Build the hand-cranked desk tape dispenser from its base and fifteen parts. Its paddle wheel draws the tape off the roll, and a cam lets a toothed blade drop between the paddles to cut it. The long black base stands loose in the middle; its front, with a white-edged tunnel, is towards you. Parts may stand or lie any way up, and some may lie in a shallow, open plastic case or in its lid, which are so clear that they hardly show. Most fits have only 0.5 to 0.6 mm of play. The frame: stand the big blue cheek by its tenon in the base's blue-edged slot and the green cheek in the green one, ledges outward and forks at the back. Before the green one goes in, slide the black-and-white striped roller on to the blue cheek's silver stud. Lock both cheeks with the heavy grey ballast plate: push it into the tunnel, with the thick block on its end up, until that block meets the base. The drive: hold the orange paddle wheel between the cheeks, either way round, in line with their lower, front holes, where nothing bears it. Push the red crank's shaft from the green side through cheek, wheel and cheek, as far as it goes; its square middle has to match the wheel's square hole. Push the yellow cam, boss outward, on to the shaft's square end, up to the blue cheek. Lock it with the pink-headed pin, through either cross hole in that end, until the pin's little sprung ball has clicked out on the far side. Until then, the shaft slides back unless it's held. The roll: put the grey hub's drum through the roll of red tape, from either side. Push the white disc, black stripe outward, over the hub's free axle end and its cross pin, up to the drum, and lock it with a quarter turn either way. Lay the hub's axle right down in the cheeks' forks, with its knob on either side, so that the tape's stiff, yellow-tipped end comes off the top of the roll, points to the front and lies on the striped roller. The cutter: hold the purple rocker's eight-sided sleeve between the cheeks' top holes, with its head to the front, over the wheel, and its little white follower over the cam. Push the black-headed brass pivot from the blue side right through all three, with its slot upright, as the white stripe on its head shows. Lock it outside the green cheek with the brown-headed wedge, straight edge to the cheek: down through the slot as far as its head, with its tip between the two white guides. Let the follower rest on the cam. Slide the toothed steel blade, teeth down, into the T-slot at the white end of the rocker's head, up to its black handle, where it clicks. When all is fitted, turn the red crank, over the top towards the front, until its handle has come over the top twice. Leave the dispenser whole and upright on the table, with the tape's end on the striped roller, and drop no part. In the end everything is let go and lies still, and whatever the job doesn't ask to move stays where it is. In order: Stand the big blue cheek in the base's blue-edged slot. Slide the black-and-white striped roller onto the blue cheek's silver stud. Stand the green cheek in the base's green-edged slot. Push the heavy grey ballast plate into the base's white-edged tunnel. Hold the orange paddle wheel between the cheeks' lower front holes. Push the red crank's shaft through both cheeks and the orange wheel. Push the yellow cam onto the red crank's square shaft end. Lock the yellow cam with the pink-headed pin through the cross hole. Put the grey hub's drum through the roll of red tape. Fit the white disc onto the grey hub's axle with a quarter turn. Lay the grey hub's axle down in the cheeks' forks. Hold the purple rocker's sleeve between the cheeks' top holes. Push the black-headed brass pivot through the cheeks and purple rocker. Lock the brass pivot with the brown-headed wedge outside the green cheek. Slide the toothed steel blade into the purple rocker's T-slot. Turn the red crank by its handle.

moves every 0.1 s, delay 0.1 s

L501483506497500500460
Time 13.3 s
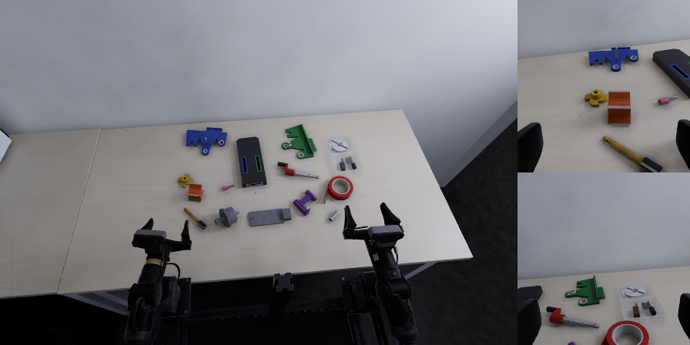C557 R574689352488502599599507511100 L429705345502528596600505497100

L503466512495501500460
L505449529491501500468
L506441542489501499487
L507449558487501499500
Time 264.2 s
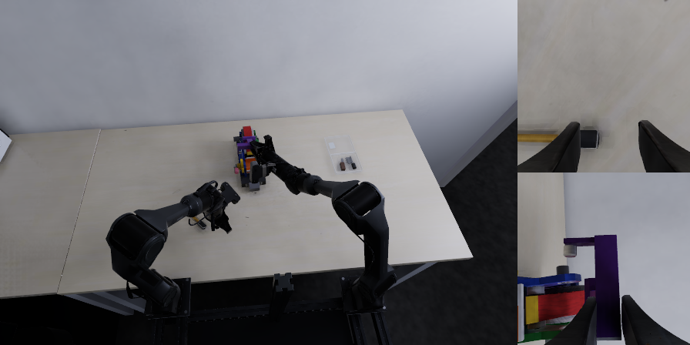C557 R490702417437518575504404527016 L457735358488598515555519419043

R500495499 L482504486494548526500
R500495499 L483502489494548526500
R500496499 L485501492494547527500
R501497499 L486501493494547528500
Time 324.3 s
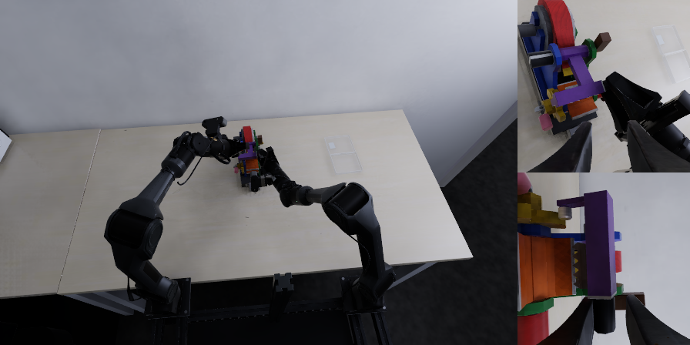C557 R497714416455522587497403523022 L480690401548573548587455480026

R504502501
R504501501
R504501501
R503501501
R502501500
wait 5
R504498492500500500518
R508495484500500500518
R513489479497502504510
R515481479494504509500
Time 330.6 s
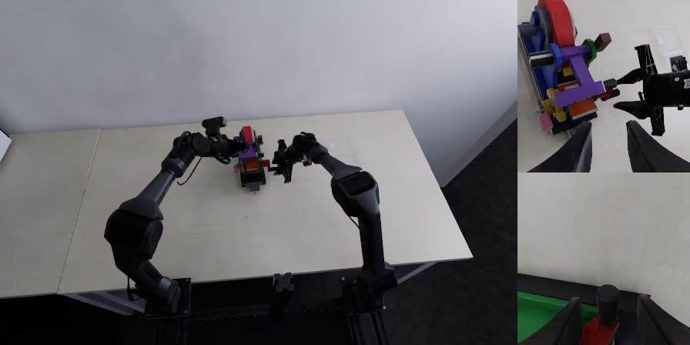C557 R512736413463591519514525404039 L480690401548573548587455480026

R496505501
R496504500
R495504500
R495503500
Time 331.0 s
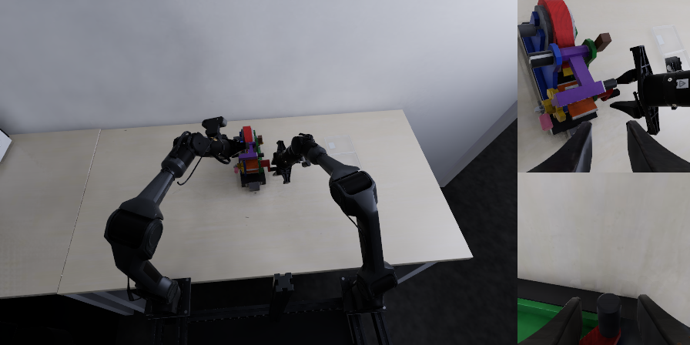C557 R511738414464591519514525404039 L480690401548573548587455480026

R496502499
R497500499
R498499499
R498499499
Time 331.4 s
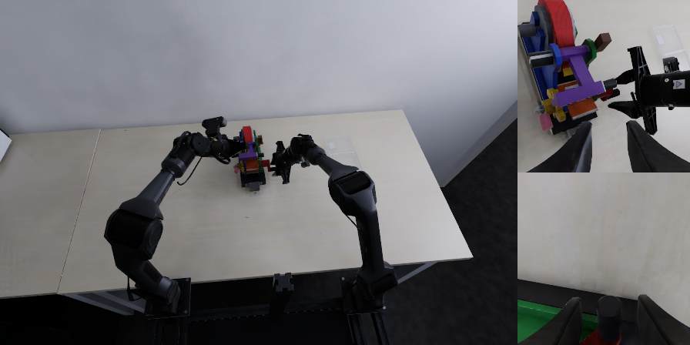C557 R511739414463591519514525404039 L480690401548573548587455480026

R498499499
R498500499
R498500499
hold
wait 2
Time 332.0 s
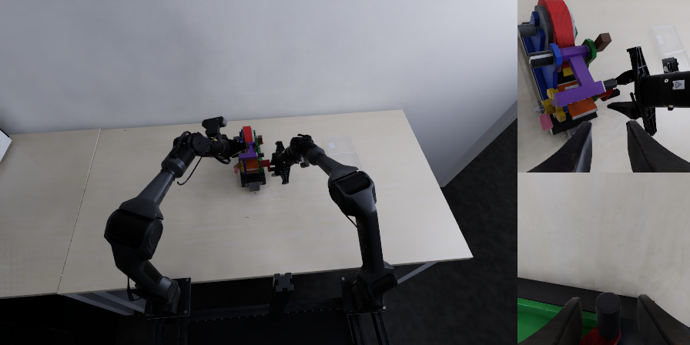C557 R510739414463591519514525404039 L480690401548573548587455480026

hold
R500500500500499500461
R500500500500499500461
R500500500500499500475
R501500500500499500486
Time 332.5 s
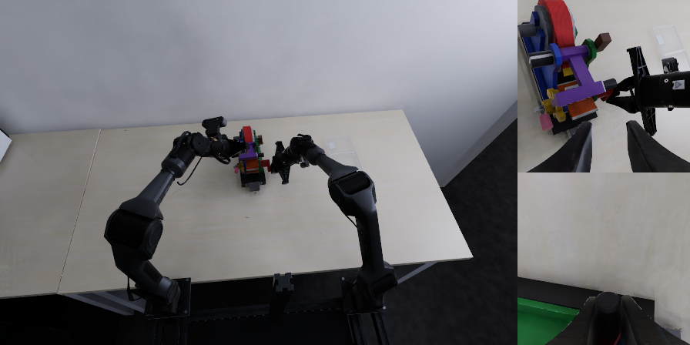C557 R510739414463591518514525404015 L480690401548573548587455480026

R501500500500499500486
R500500500500499500486
hold
hold
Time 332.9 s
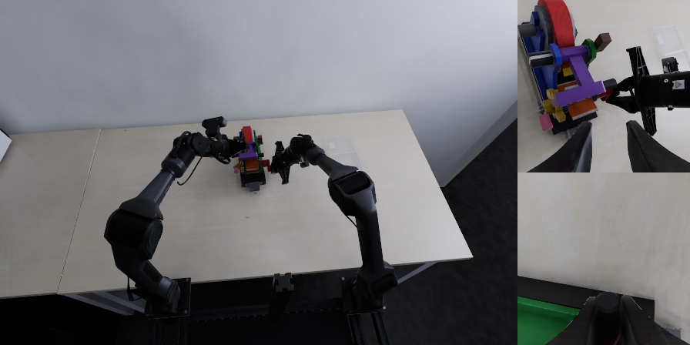C557 R510739414463591519515525404015 L480690401548573548587455480026

hold
hold
R501501502
R501501504
R500501508
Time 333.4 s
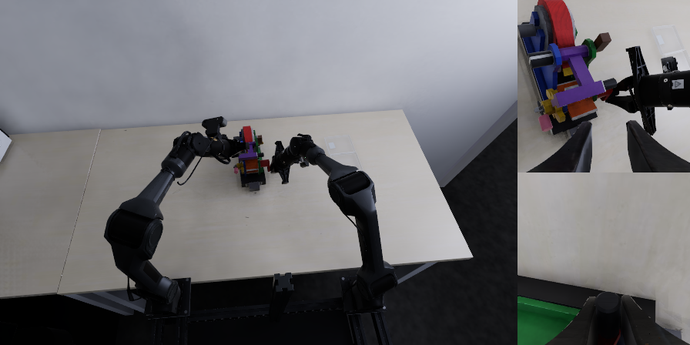C557 R510739414463591518515526405015 L480690401548573548587455480026

R499501512
R499499514
R499497515
R500494513
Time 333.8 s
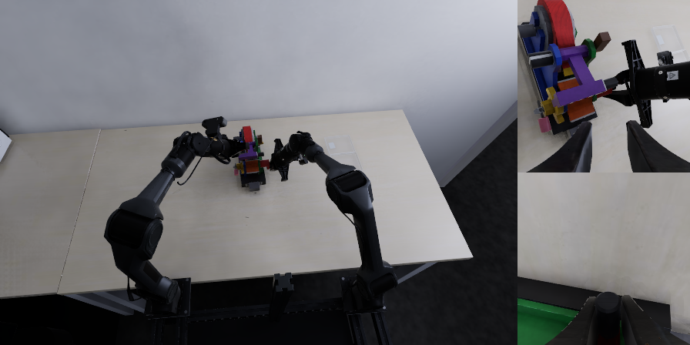C557 R509740418462591517516525404015 L480690401548573548587455480026

R500492513
R500489512
R500487512
R500485510
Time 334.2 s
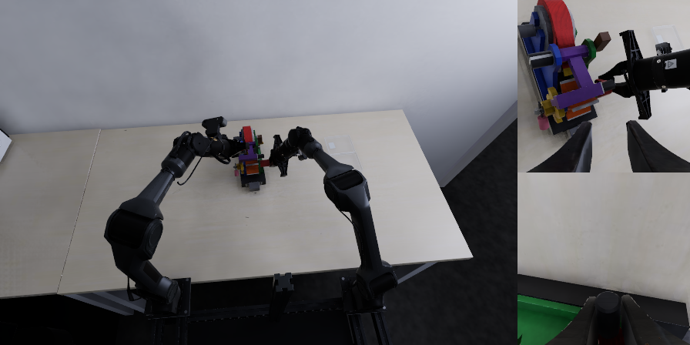C557 R508738422462591517516524404015 L480690401548573548587455480026

R501483508
R501481504
R501480501
R502481498
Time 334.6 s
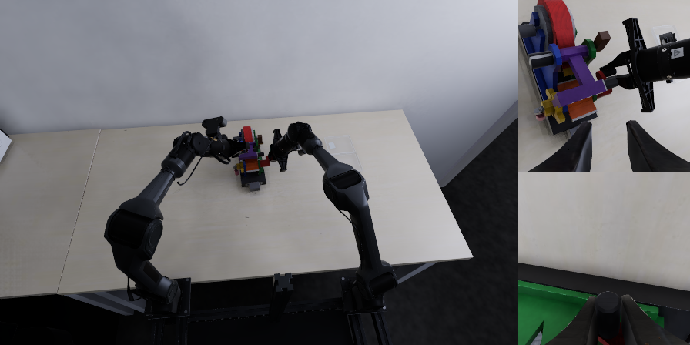C557 R508733424462591518516525404015 L480690401548573548587455480026

R503481496
R503481493
R503481491
R504483489
